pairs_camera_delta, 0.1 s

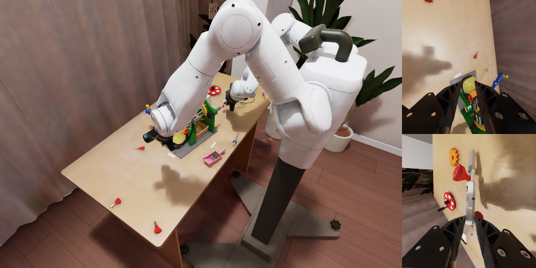R 138 -189 1308, -22 7 97, -2 100 -8, 18. L -157 16 924, -27 27 92, -48 -87 11, 29. Camera 856, 0 -72 -69

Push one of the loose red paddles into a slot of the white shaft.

R: position x=-1 y=+10 z=+3 rotation rx=+0.9 ry=-0.3 rz=-2.3 grip=-18 | L: position x=+0 y=+0 z=+0 grip=-1
